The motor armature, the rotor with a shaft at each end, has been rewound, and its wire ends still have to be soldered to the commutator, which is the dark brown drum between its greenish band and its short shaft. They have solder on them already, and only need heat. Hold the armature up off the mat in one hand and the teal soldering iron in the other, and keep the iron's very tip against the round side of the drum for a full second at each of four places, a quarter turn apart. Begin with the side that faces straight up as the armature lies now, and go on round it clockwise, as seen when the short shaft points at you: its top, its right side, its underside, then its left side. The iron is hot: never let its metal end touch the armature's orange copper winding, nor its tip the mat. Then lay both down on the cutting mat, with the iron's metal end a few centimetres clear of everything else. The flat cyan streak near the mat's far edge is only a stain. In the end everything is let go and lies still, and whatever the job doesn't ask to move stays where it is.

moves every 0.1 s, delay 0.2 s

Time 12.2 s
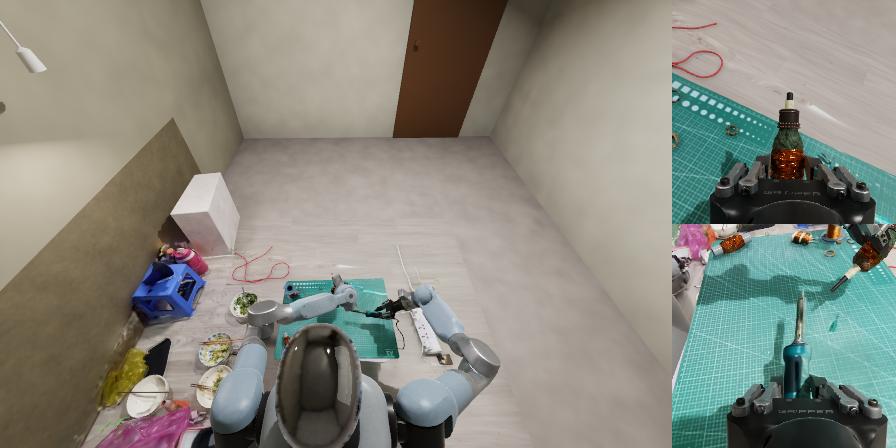C548 R540823379430572501509508599029e608730298 L493815417485578560592488538037e427731334

R499495505497511501490 L498488512507514513490
R499495505497511501490 L499490511507514513490
R499494506497511501490 L500490511507514514490
R499494506496511501490 L501491510507513514490
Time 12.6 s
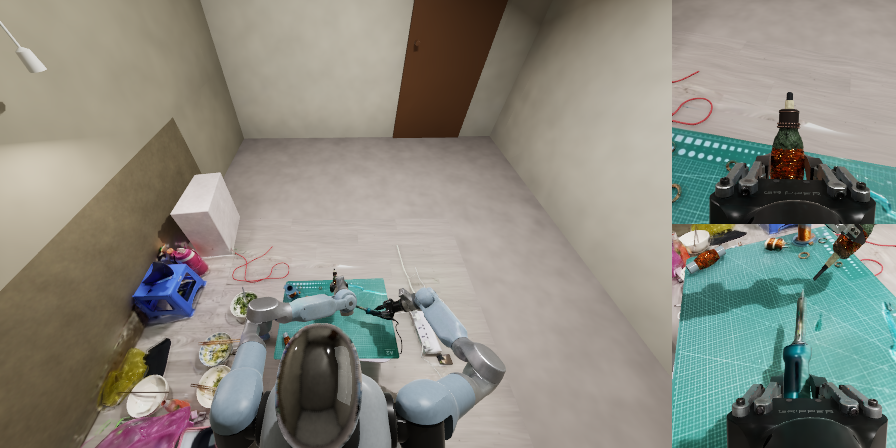C548 R540821382430571510527514595029e611730294 L492812422485568571599505516037e426727336

R498494506496511501490 L503492509507513514490
R498494507497511501490 L505493508507513514490
R498494506497511501490 L503494509507513514490e501501499
R498494506497511501490 L503494509507513515490e501504498
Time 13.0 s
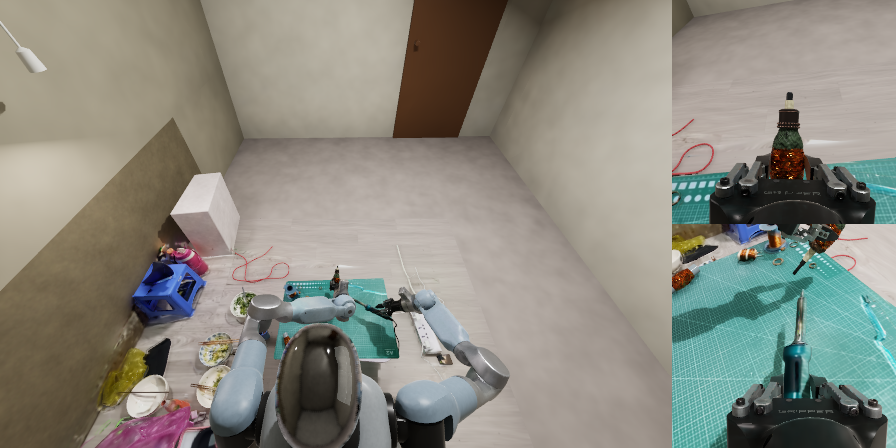C548 R539820384432571516541519589029e612730291 L492810424486559579597522501037e427725338

R497493507497510501490 L502498507506512514490
R496492507497510501490 L502499507507511515490
R496492507497510501490 L505497507507512515490
R495492506497509501490 L506496508507512515490e505504498
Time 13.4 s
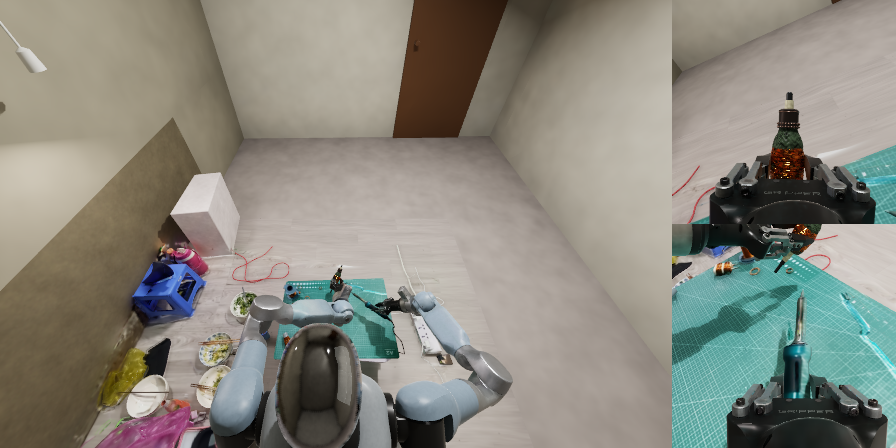C548 R539818388434571525556524579029e613731288 L493810427490548587588545485037e428725338

R495491506498508501490 L504497509507511515490e503507497
R494490507499508501490 L502500506507510515490
R493491506498508501490 L504500506507510516490
R492490506498507501490e502496501 L505499507507510516490
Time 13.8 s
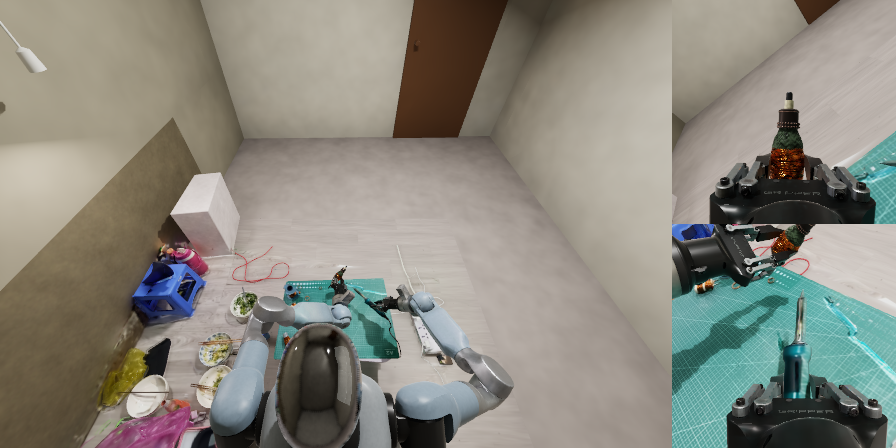C548 R538816390438572530566527570029e613732286 L495810429496537593573565477037e430726337

R491489507499506501490e503494503 L505497508508510516490e504507497
R494490506500505499490 L503497509508510516490e502509495
R494491505500504499490 L500502506507508516490
R493490505501503500490 L500500507507508517490
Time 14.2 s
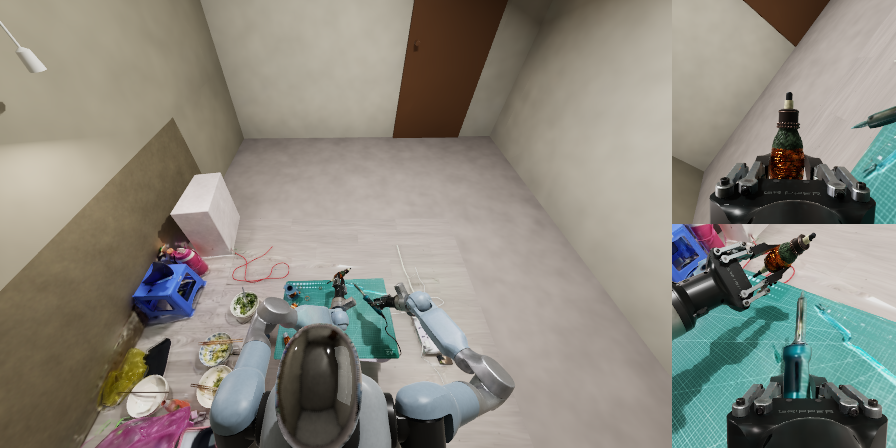C548 R535813393441573535572529563029e613732286 L498810431504528596552582474037e433727337

R492490506501503501490e504493504 L503498506507508515490
R494493503e505489506 L502496506505506510490e499506496
R497494504502500500490 L500495507505504509490e497507495
R497494505 L498497506504503509490
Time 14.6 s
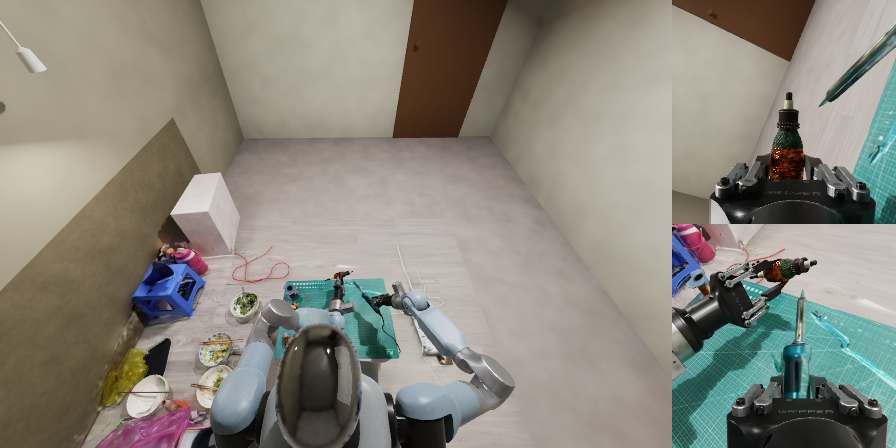C548 R533811394442573537575529560029e613731287 L499811432510521597530592477037e435729336

R495494504 L499498505504503507490
R495495504e503491508 L502495505503502504490
R494495505501500500490e503489510 L502494505503502504490
R499497505 L502494504502501503490e499503498
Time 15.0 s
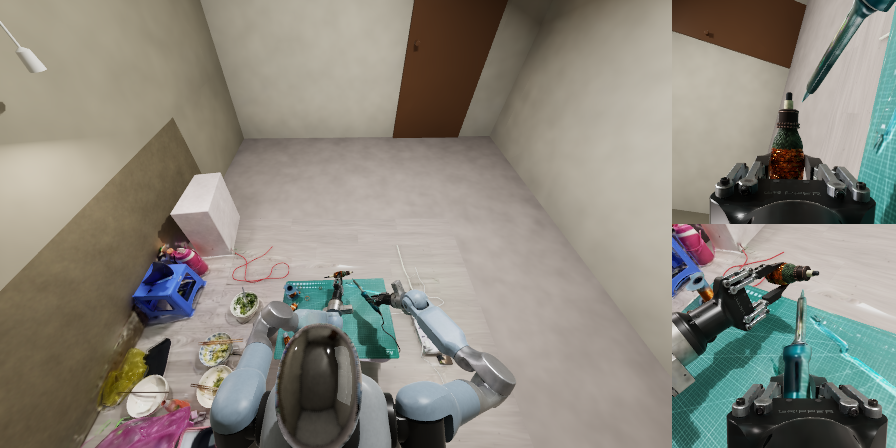C548 R531810395442572538575529560029e614729288 L498812433511519598521596479037e434731335

R499497502 L502494504e498503498
R499498501 L499496503
R500497501 L498496503
R500497501 L499495503
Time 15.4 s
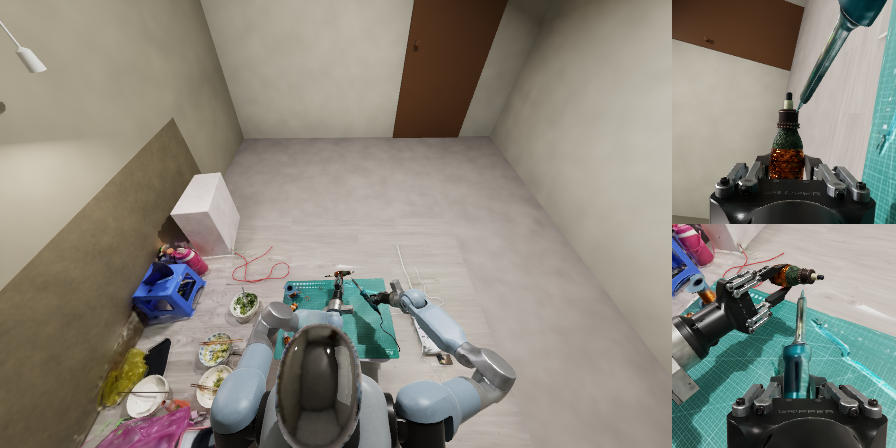C548 R531809396443572538575528560029e614727290 L499812433512518598518596480037e434731335

R500498501 L499495503
R500498501 L500497502
L500498501
hold
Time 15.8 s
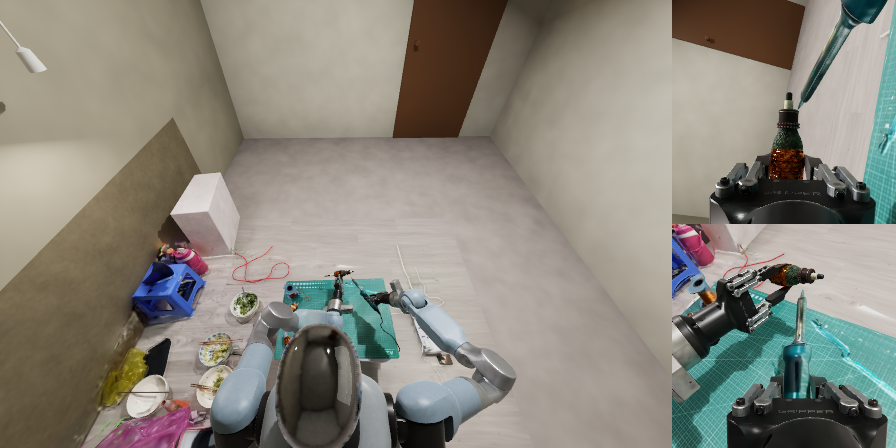C548 R531809396443572539575528560029e615727290 L499811434512517598518596481037e434731335

hold
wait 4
R498499504
R498498507
R498500506
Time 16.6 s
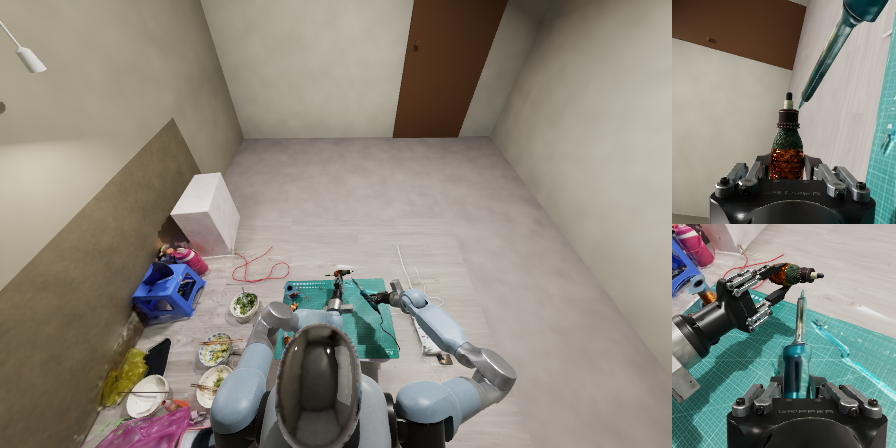C548 R531808397443572539575528560029e614727290 L498811434511517598518596481037e434731335

R497502505
R496503504e500492511
R496502503e502489511
R499503504
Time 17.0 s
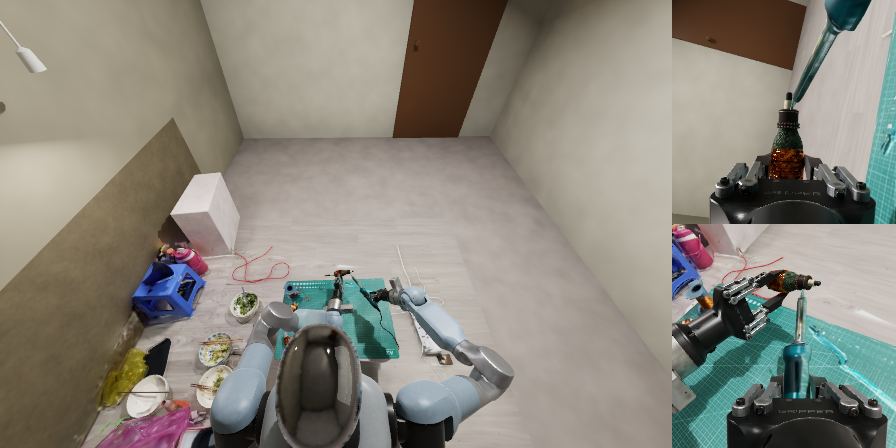C548 R530808399442572539575528560029e614727292 L498811434511517598518596481037e434731335

R500503505
R498503502
R500502501e501497503
R500502501e501496503 L502500500
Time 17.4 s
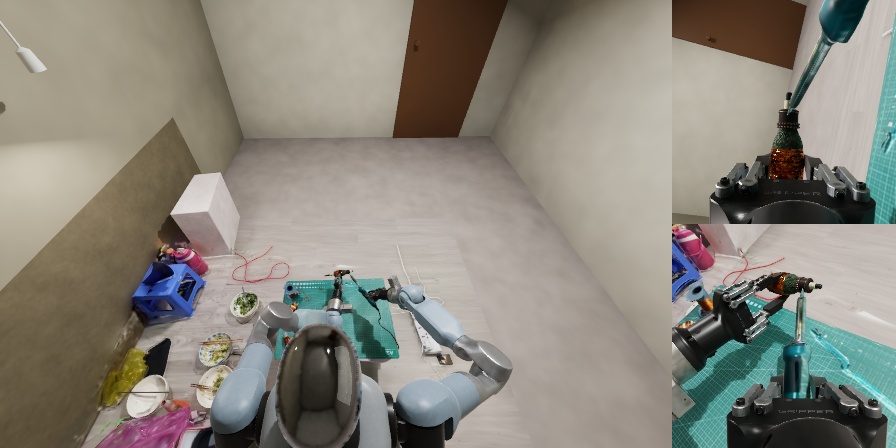C548 R529808401442572539575528560029e614725295 L498811434511517598518597481037e434731335

R501502501 L502500500
R502502500 L502500499
R502502500 L502500499
R502502500
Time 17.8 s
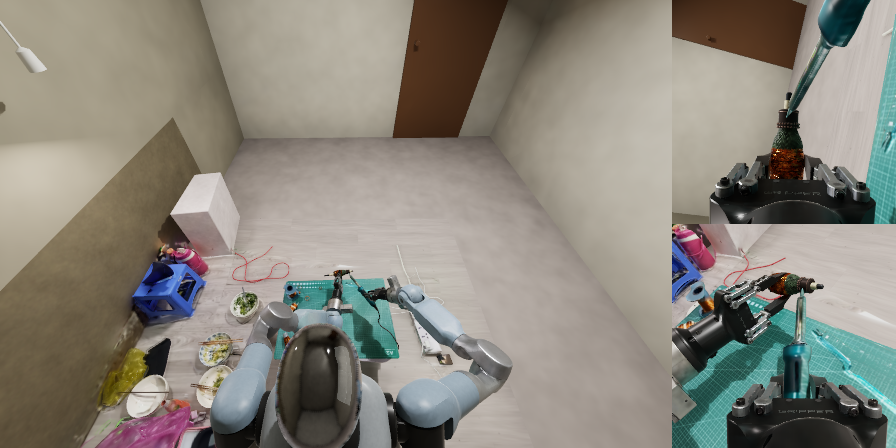C548 R528808401442572538575528560029e614724296 L498811434511517598518597481037e434731335

R502502500
R501501500
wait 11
R502501498
R503501496
R503503497
R501505498 L498500501
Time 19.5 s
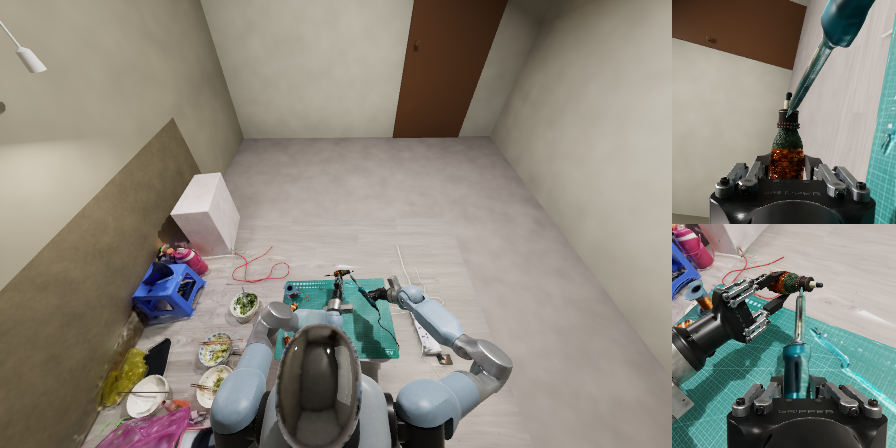C548 R530808400443572539575527560029e614724296 L499811434512517598518596481037e434731335

R498504500e501493506 L498500501
R497503501e501492508 L498500501
R499500501
R499500501
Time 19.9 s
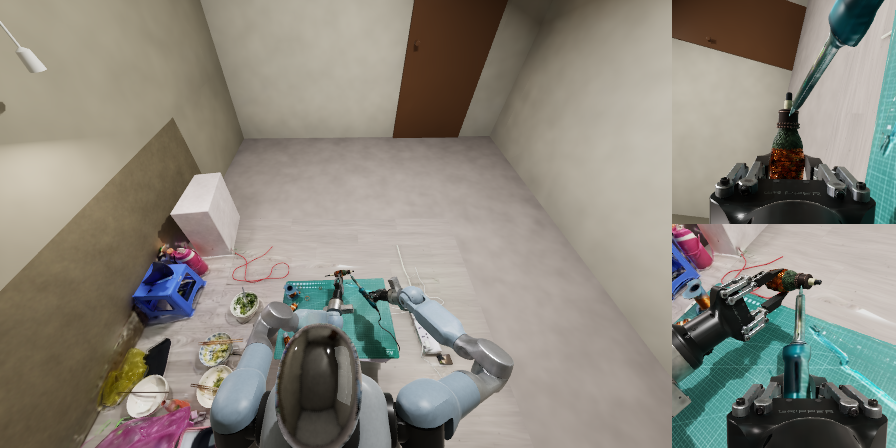C548 R529810400443572539575528560029e614723296 L499811434512517598518596481037e434731335

hold
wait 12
R505499494500499499490 L500500499500501501490
R510499487500498499490 L499500498499502503490
R513498484500494496490 L498500493498506508490
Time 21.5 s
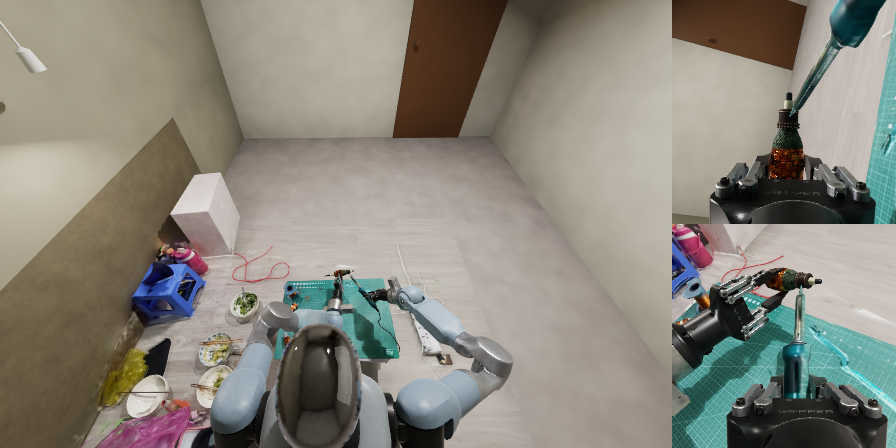C548 R530810400443572539575527560029e615721297 L498810434512517598518597481037e434731335

R511498483500490493490 L497498491497509511490
R509494488500488492490 L496498488496510514490
R509493492499487492490e503479513 L498497487496510515490
R509493494499487492490e501479515 L500496486496511515490e485472510
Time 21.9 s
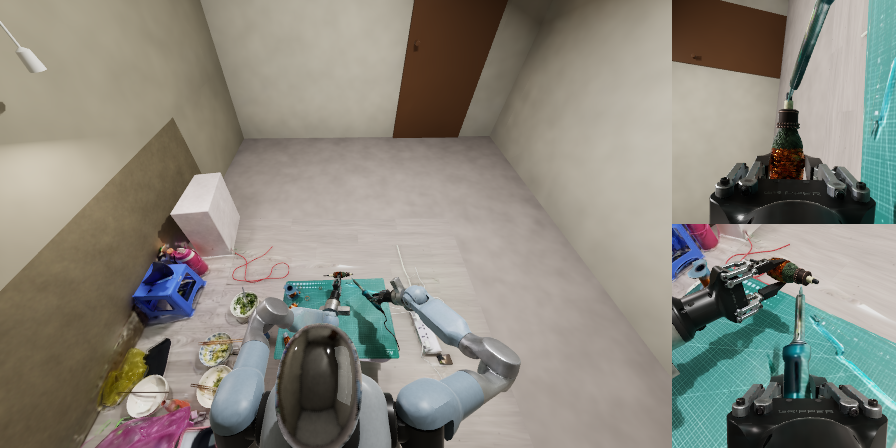C548 R535808396445577533569520569029e617716297 L497811431519523595501597476037e429724338

R512493496500488491490 L499497487495511515490e487471510
R511494496499488491490 L497498488495510514490
R509494495499488491490 L499496488496511514490
R507493498500488491490 L500497487496511515490
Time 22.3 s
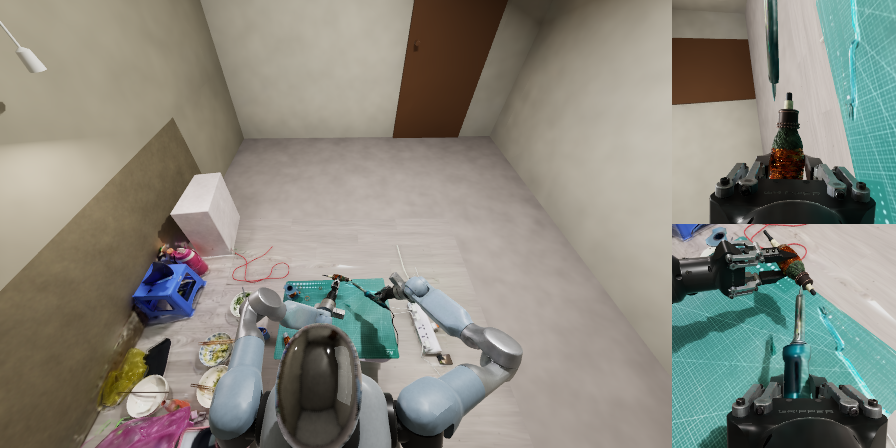C548 R539805394449583523557513581029e617709302 L496811425527534590476593472037e425712343

R506493497499488492490e496482516 L499498487496511516490
R504495498499488492490e493481519 L502497487496511515490
R504495501500488491490 L503498487496511515490
R501496500500488492490 L502498489497510514490
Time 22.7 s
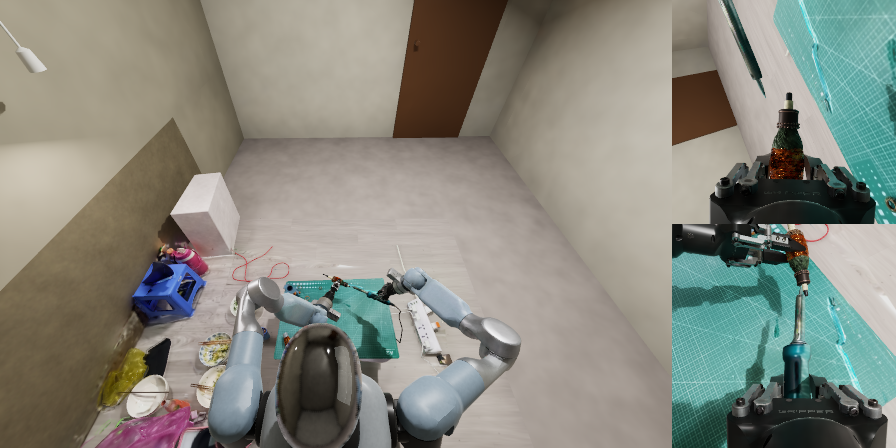C548 R541802394456588515546507589029e616705307 L496811420531545584455585472037e426700346

R499497500499489493490 L502498489497509513490
R499500499499494496490 L501499494498505508490
R498500499500495496490 L501498495499505506490e502490501
R500502498499494495490 L500500493498506508490e501490501
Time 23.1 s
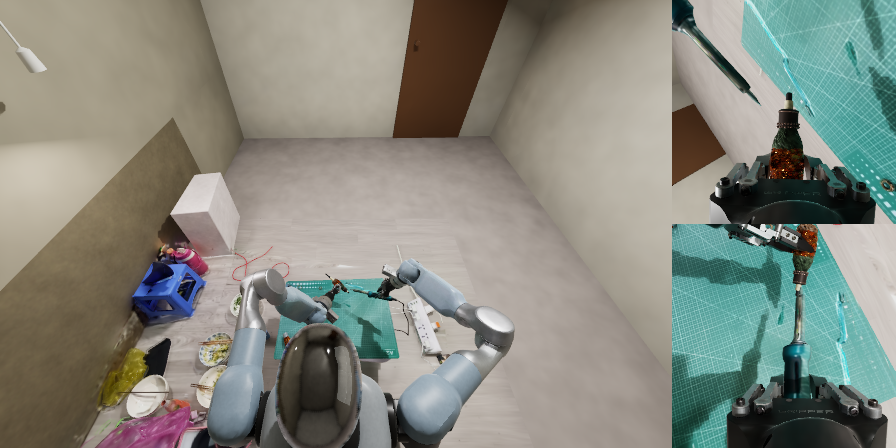C548 R542800395463593509532503595029e613700314 L496811416532554578437573475037e432689349

R497501498499495497490e493490511 L499500495498503506490
R498501499499495497490e493489510 L500499497499503506490
R500502498499494495490 L502500494498505507490
R497501498500496497490 L501500496499504505490e498495500
